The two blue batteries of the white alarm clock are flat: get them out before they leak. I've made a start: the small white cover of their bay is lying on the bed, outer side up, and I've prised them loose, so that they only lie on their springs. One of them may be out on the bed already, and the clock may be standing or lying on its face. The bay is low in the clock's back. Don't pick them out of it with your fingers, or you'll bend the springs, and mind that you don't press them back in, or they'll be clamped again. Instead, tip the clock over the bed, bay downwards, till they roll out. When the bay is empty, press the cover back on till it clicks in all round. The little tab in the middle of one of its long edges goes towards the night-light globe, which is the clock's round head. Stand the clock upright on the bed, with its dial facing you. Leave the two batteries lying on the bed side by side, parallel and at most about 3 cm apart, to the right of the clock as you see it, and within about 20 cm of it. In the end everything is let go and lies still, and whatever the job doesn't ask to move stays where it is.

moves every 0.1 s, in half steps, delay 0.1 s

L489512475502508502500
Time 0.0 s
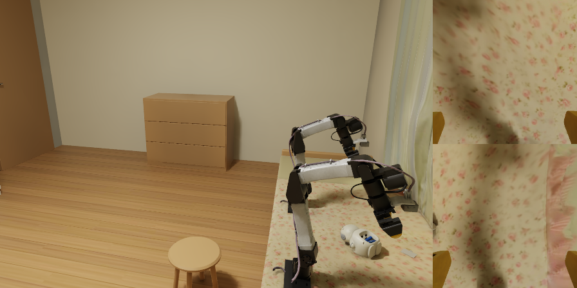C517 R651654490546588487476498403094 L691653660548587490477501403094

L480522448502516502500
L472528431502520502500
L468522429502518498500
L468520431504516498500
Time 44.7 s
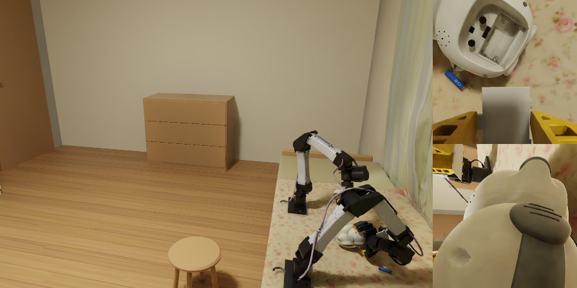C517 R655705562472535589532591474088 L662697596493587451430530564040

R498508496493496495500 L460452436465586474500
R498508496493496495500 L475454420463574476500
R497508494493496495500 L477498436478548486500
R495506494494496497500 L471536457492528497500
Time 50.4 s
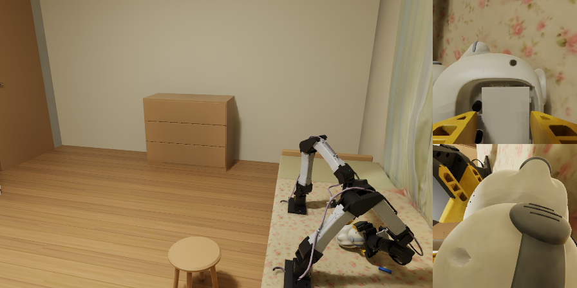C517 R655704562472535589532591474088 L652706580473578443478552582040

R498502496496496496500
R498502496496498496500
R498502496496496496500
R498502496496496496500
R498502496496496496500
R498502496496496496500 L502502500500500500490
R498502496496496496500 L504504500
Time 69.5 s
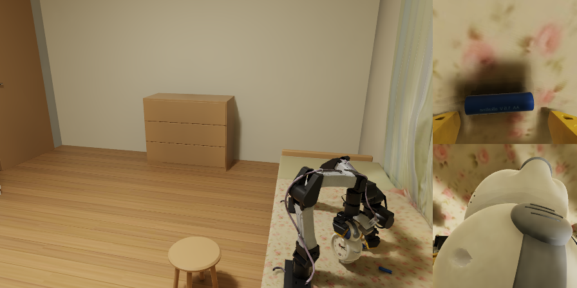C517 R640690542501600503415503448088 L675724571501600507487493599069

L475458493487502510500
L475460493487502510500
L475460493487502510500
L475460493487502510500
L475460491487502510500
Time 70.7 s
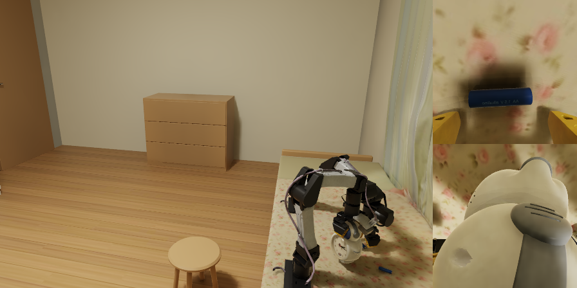C517 R640690542501600503415503448088 L675722570502600505487495599069

L498508500
L496506500
L496508500
L492510497498498504500
L488512497497498508500
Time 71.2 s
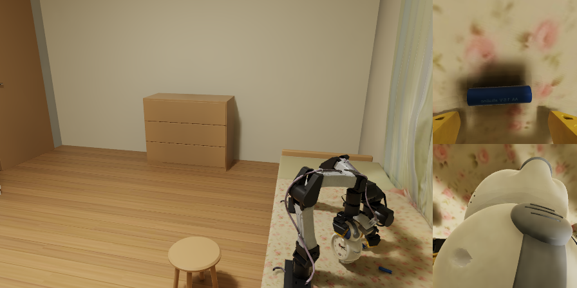C517 R640690542501600503415503448088 L675722570503600506487495599069

L481514496495496511500
L475514497494496515500
L473512495492496515500
L475506497493496513500
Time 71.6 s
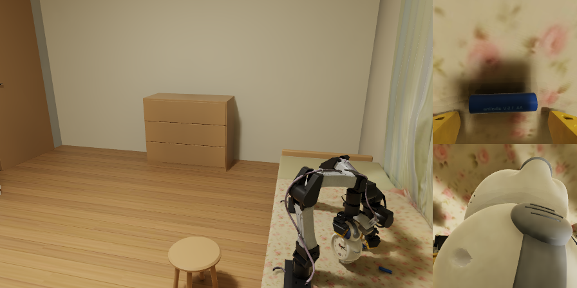C517 R640690542501600503415503448088 L675724570502600504486496599069

L482498498495498511500
L485492496495498509500
L487492495495500509500
L487492495495500509500
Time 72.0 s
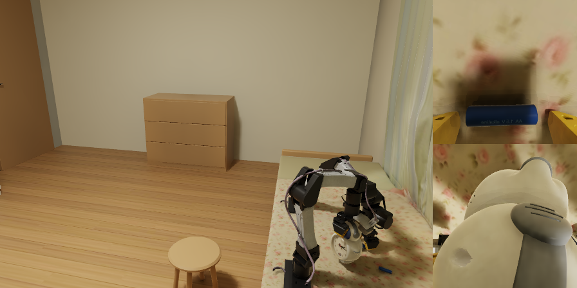C517 R640690542501600503415503448088 L674726570500600503485497599069

L487492495495500507500
L488492497497500506500
L490492497497500506500
L490492497497500506500
L489492495497500506500
L489492495497500506500
L489492495495500507500
L489492495495500507500
L490490497497500506500
L483494496497500506500
L481498494497500506500
L481498494497500506500
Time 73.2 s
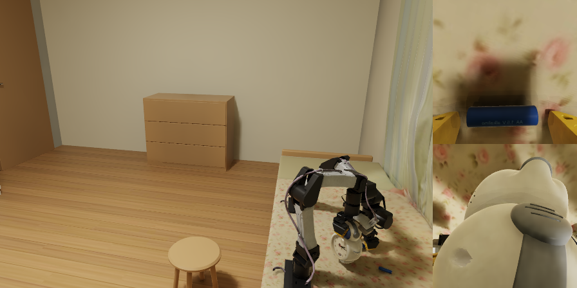C517 R640690542501600503415503448088 L674726570499600503484497599069

L481498494497500506500
L481498496497500506495
L481498496497500506495
L483496496497502506490
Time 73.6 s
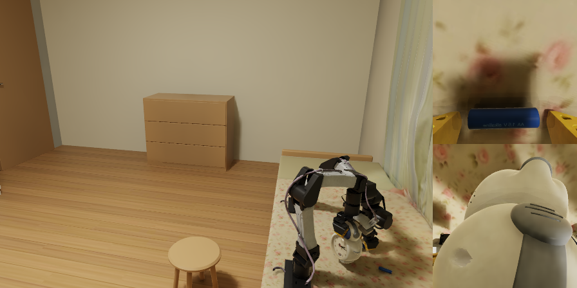C517 R640690542501600503415503448088 L673726570499600503484497599067

L483494496497502506490
L483494496497502506490
L483494496497502506490
L483494496497502506490
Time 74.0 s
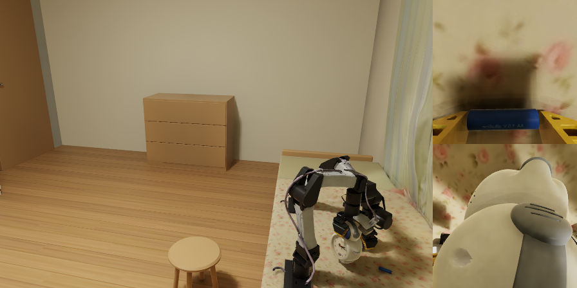C517 R640690542501600503415503448088 L673726570499600503484497599051

L483494496497502506490
L483494496497502506495
L488496497497502506495
L498478498498500504495
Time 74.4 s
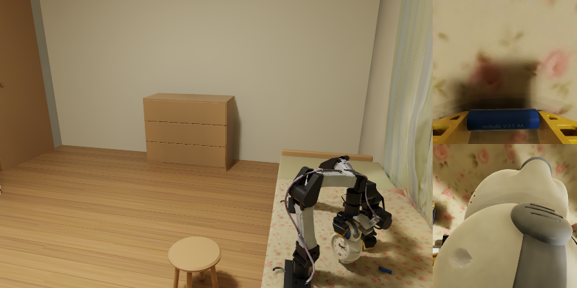C517 R640690542501600503415503448088 L672726569497600502484497599049

L508462497498500502505
L517436492
L530414480490498499500
L518428480479482512500
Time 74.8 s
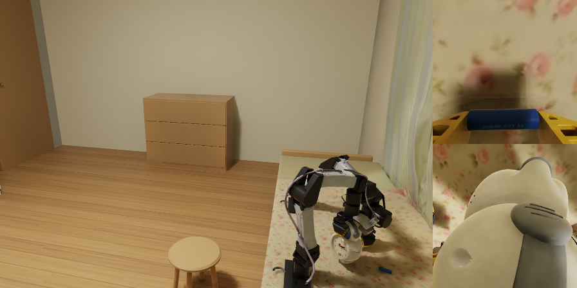C517 R640690542501600503415503448088 L670722570495600505484494599049

L506450485471464527500
L505470475469448544500
L502480464468440554500
L507488435466438558500
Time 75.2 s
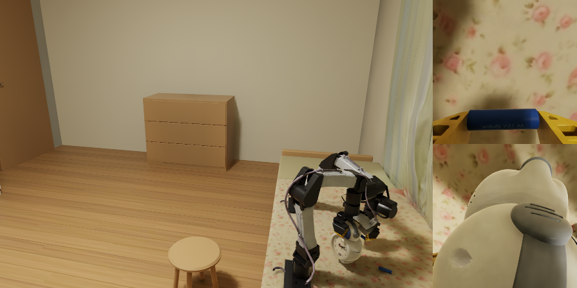C517 R640690542501600503415503448088 L671715568485599494473502596049

L510490412465438562500
L522488389465440562500
L529488382467442564500
L539484381469446562500
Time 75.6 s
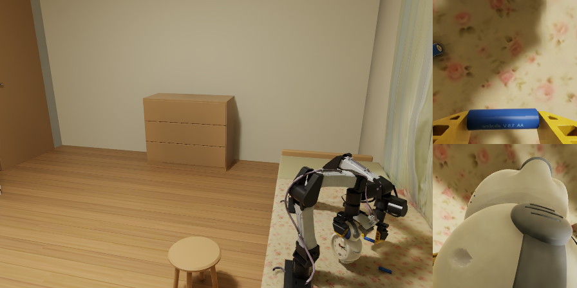C517 R640690542501600503415503448088 L673711554465587465441509580049

L541476385472452558500
L535482399478462551500
L524492415483472546500
L504532443490488533500
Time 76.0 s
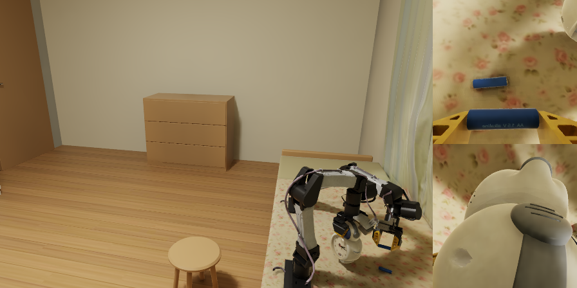C517 R640690542501600503415503448088 L677707537458572445425506565049

L486570465497500525500
L486566483500502516500
L491556495504502514500
L498558500509498509500
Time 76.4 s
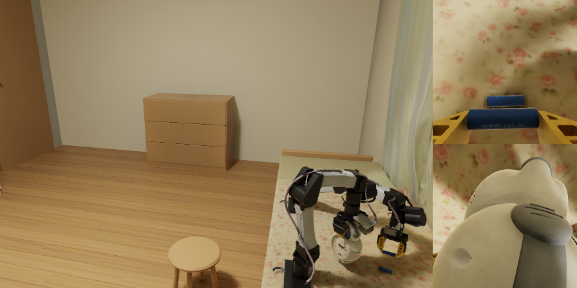C517 R640690542501600503415503448088 L678710529454564438421503561049

L504568502513496505500
L504564502510496503500
L504556502510498503500
L500550504510498503500
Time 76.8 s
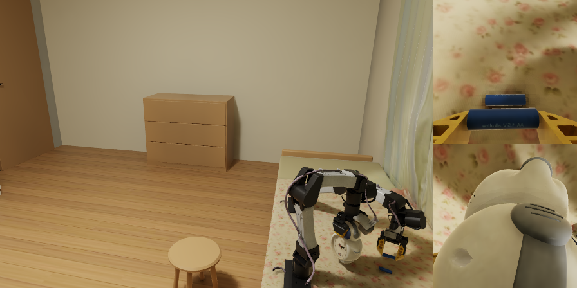C517 R640690542501600503415503448088 L678713529454564439420500561049

L502542502508498503500
L504536500
L504536500
L504536500
L504536500
L504536500
L504536500
L504536500
L504536500
L504536500
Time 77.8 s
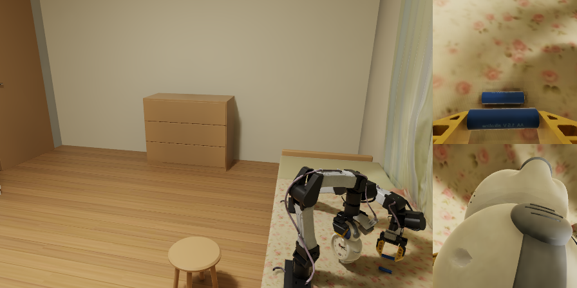C517 R640690542501600503415503448088 L678714529454565440420499560049

L504530500
L504514498
L502500498
L502494498
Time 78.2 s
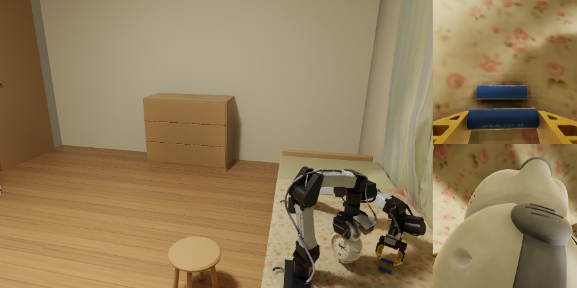C517 R640690542501600503415503448088 L678720530453566442420496560049

L502494498
L502494498
L502494498
L502494498
L500496500
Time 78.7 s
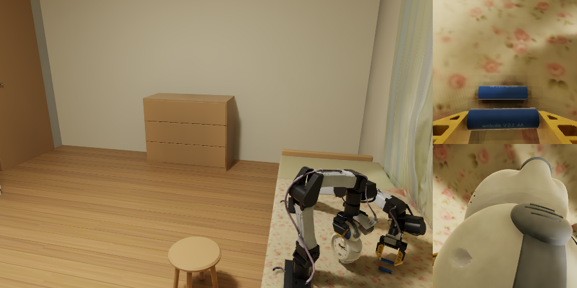C517 R640690542501600503415503448088 L678719529453566441420496560049

L500496498
hold
L500496500
L500502498
L498510496
L497518494
L494528497
L492532501
L491538505
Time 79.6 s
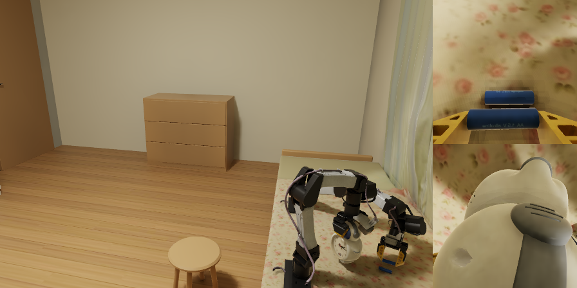C517 R640690542501600503415503448088 L679719528454565440420499560049

L493540507
L495534507
L495528507
L494530505
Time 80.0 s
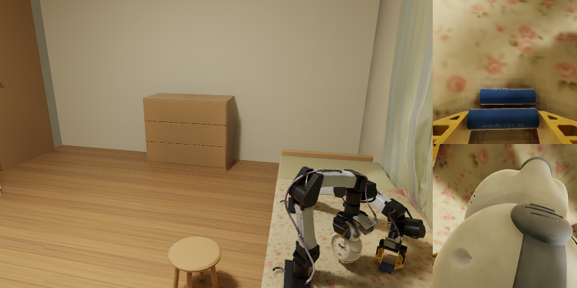C517 R640690542501600503415503448088 L678723528454566440420499560049

L495528507
L495522507
L495520507
L495520507
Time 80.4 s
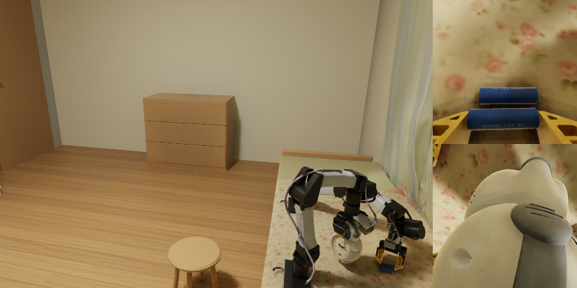C517 R640690542501600503415503448088 L678724528454566440420499560049

L495520507
L495520507
L495518507
L495520507
L495518507
L495518507
L495518507
L495518507
L495518507
L496514504
L498508502
L498506502
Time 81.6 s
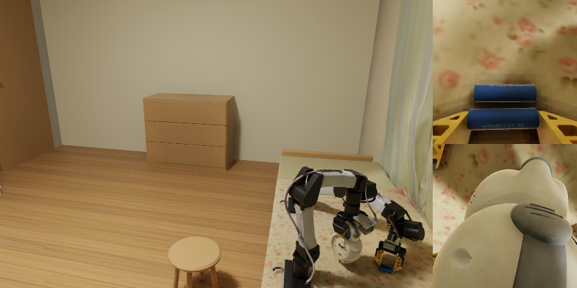C517 R640690542501600503415503448088 L678725528454566441420497560049

L498508502
L498506502
L498506502
L498506502
L498506502
L498506502
L498506502
L498506502
L498510502500500500490
L498512502
L496512504
L499512508506500499490
L499512510508500499515
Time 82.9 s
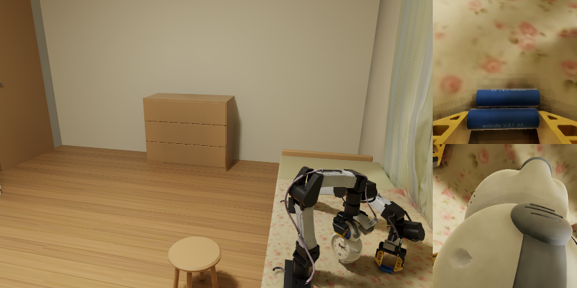C517 R640690542501600503415503448088 L678725527453564439420499560049

L501510508506500499515
L503510506506498497510
L507512505506498495500
L507514505506498495500
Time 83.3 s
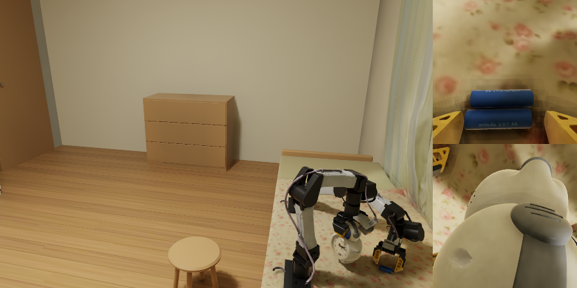C517 R640690542501600503415503448088 L677725528451563440421497561063

L507514505506498495500
L511500511506498495500
L516488516506498495500
L525466523503498494500
L531446529503496494500
L540418534499496492500
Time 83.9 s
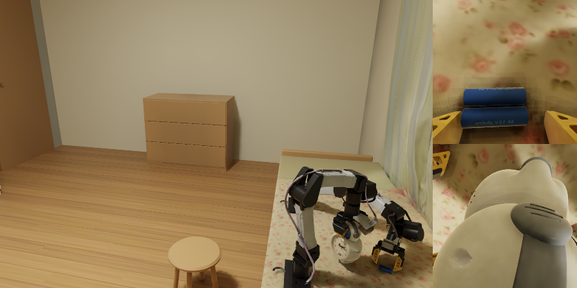C517 R640690542501600503415503448088 L675725529450564442422494562063

L554392536495494489500
L567366537486492483500
L572340534477492478500
L559342544481490478500
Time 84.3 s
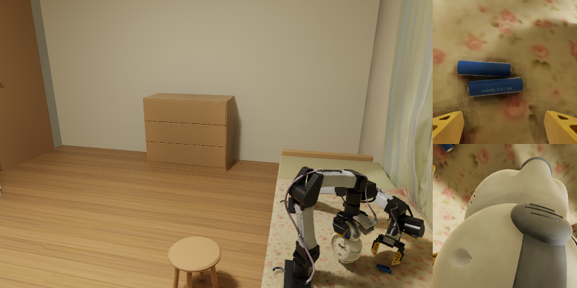C517 R640690542501600503415503448088 L679720537449567445420487559063

L548358553486486480500
L536392584500478482500
L533422609512470484500
R523494509500508500490 L534436635522460485500
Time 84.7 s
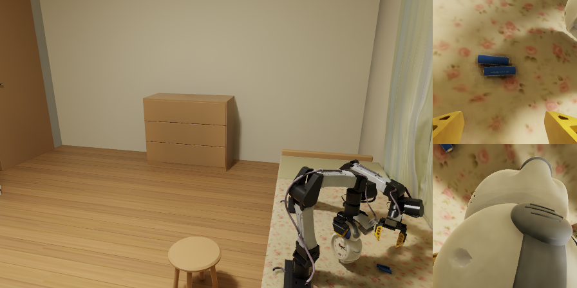C517 R640690542501600503415503448088 L684706547457569441416493553063

R544486517500514500490 L539436645526454483500
R578488533500524500490 L540434652528450481500
R597498541498532502490 L542436652528450481500
R606506544498538504490 L540442654530450480500
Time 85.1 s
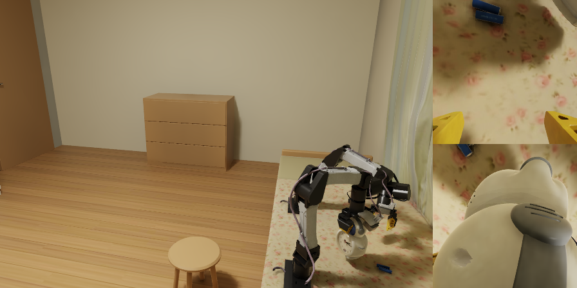C517 R646688545503600504413504452088 L686702567469578446407488536063

R608506544498540502490 L538448659532450482500
R608506544498542502490 L535452661534450482500
R610506544498542502490 L533452661534450480500
R610510544496544502490 L529456644530456480500
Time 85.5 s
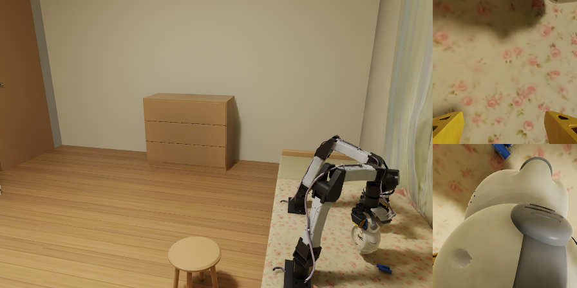C517 R668687554502600504405503470088 L690696594487590457401489507063

R610514544496544502490 L526460624526460483500
R595524537496538500490 L519468580517474486500
R580534529496532500490 L513474547509484489500
R544530515496522502490 L507478525503492492500
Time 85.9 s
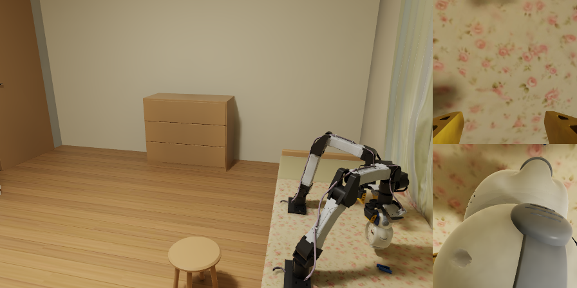C517 R686688561502600504401503489088 L693693610498595468401494489063

R521522504496514502490 L504476518501494492500
R506512497496508500490 L502476516501496492500
R504508498496506500490 L502476516499496492500
R504510498 L502476516499496492500
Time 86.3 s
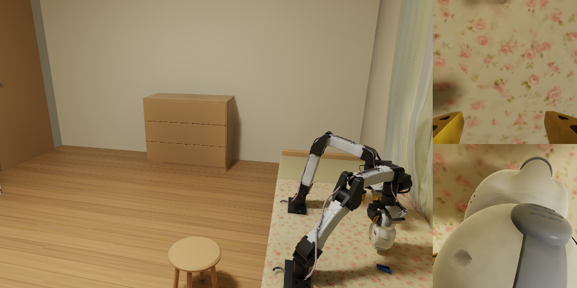C517 R690690562502600503400502495088 L693693610499595469401495488063

R504510498 L502474516499496492500
R502510498 L504472514499496492500
R502510498 L504472514499496492500
R502510498 L504472514499496492500
R502510498 L506472513499496492500
R502510498 L506472513499496492500
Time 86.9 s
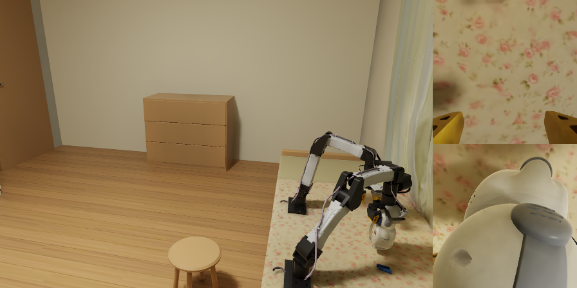C517 R690690562502600503400502496088 L693694611498595470401494488063

R502510498 L505474511497496492500
R502510498 L507474509497496492500
R502510498 L507476509497496492500
R502510498 L507476509497496492500
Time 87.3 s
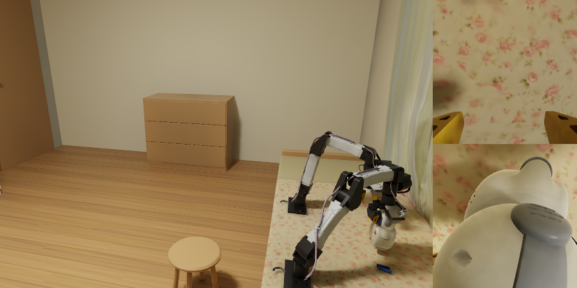C517 R690690562503600502400503497088 L692693611498595470401495488063

R502510498 L507476509497498492500
R502508498 L507476509497498492500
R502506498 L507476509497498492500
R502504498 L507476509497498492500
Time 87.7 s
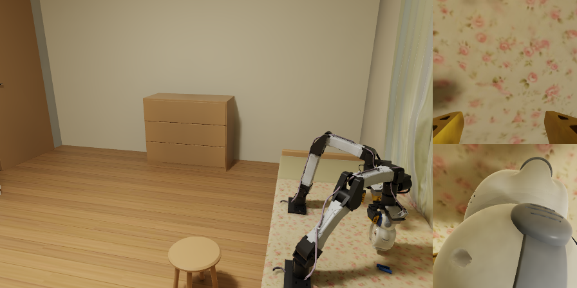C517 R690691562502600502400502497088 L692693611498595470401495488063

R502504498 L507476509497498492500
R502506498 L505480507499498492500
R500506498 L504488504
R500506498 L502496502
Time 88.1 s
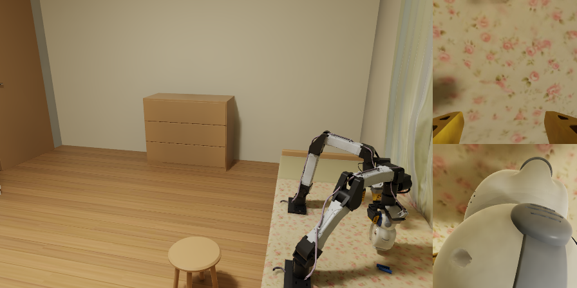C517 R690691562502600502400502497088 L693691612502595469401497487063

R500506498
R500506498
R500506498
R500506498
R498508498
R498512496
R494518497
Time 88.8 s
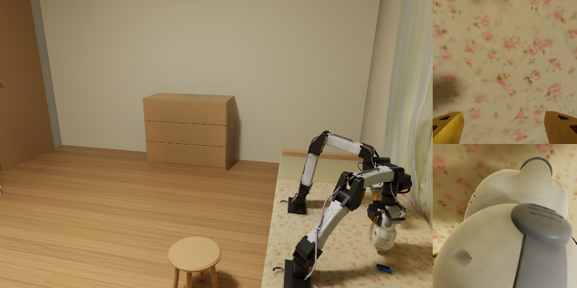C517 R690691562502600502400502497088 L693691613502595470401498487063

R494520497
R496516496
R496512496
R496508496
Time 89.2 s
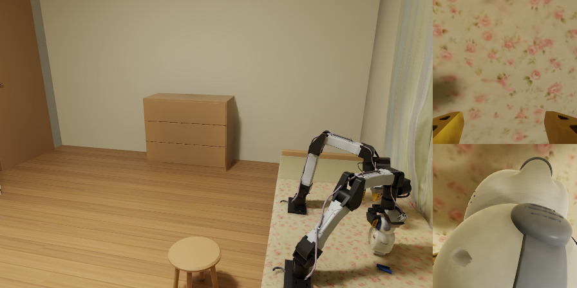C517 R689697562500600500400500497088 L693691613502595470401498487063

R496504496
R493508495502500498490
R491518495500500502490
R489522495498500504514
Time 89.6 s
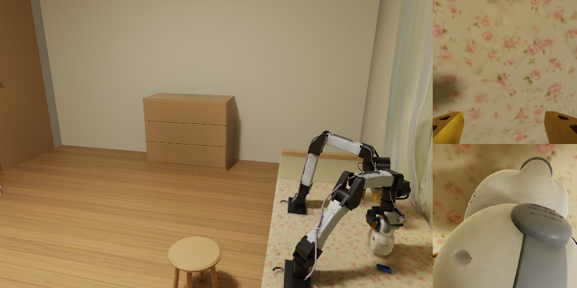C517 R689698562501600501400501497088 L693691613502595470401498487063

R489526493497500506508
R491526495497500508506
R494518497
R498504498
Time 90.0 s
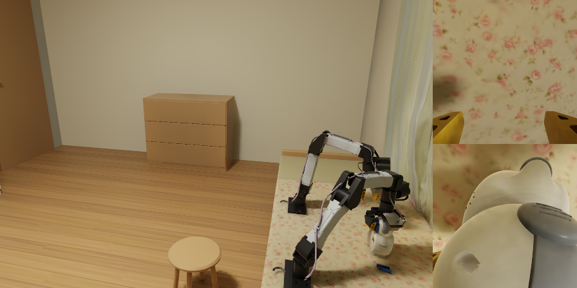C517 R688699561500600500400500497093 L693691613502595470401498487063

R500492500
R502472502
R506458503
R506436503505500489500
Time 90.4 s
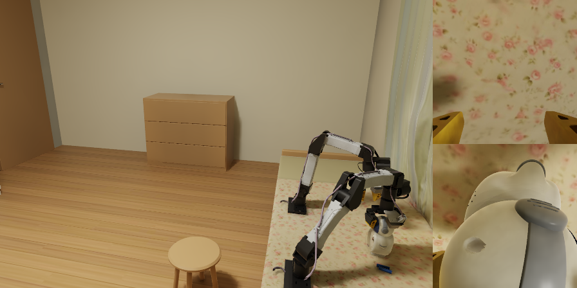C517 R688695561498600500400498497093 L693691613502595470401498487063

R507424505508500481500
R489414489510500479500
R473394475511500475500
R457404457510500479500
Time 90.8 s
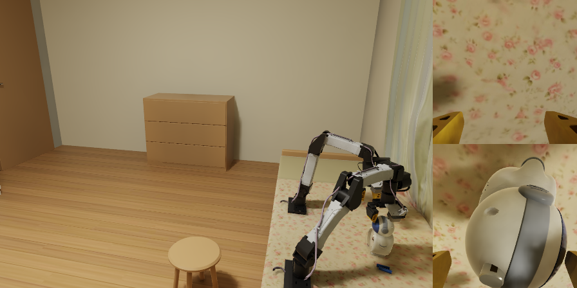C517 R689688562502600502400503497093 L693691613502595470401498487063

R454434451506498485500
R458472450
R468490453
R478496466
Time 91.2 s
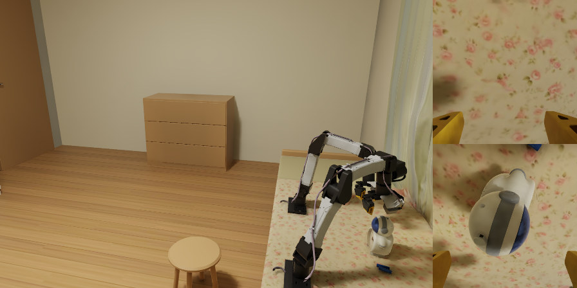C517 R681674556513599506401513497093 L693691613502595470401498487063

R483490472
R481488476
R481488476504498496500
R483488476
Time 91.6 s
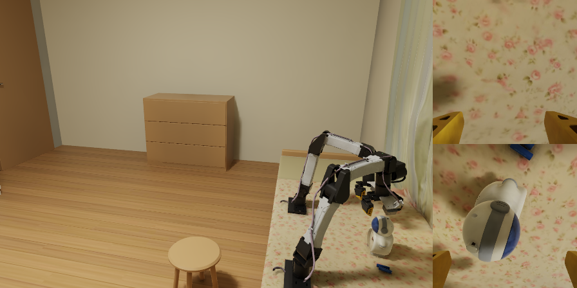C517 R678673552512599505401512497093 L693691613502595470401498487063

R483488478
R486490480
R486492480
R486494483
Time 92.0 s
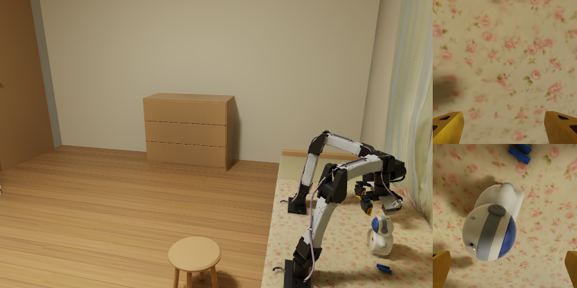C517 R676672550514599505401514497093 L693691613502595470401498487063

R488496487
R491498491
R491500491
R491500491
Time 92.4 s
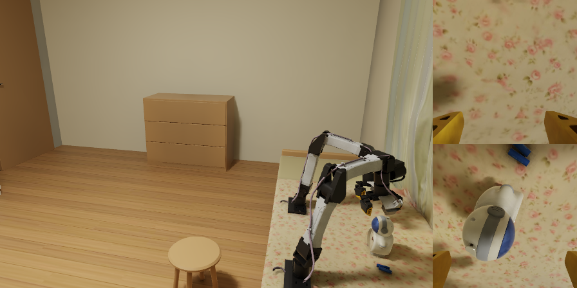C517 R676671549514599506401515497093 L693691613502595470401498487063

R493500491
R493498491
R493498491
R493498491
R493498491
R493498491
R493498495
R496498498
hold
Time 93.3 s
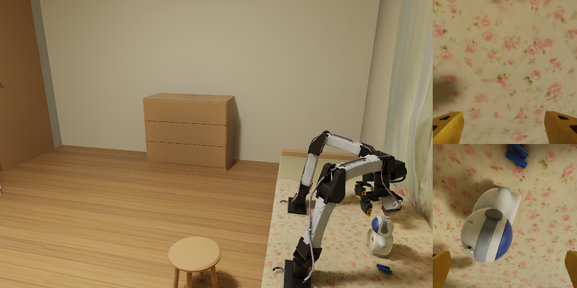C517 R675671548514599506401514497093 L693691613502595470401498487063

hold
hold
hold
hold
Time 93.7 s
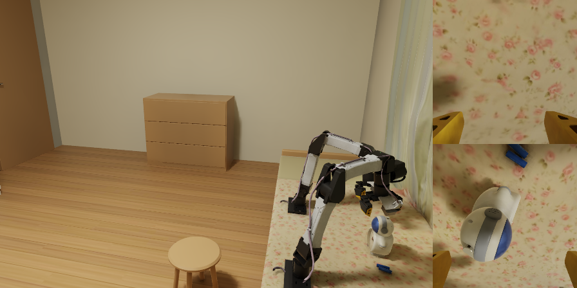C517 R675671548514599506401514496093 L693691613502595470401498487063

hold
hold
hold
hold
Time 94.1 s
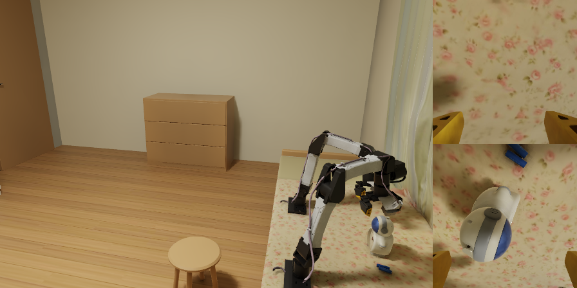C517 R675671548514599507401514496093 L693691613502595470401498487063

hold
hold
hold
hold
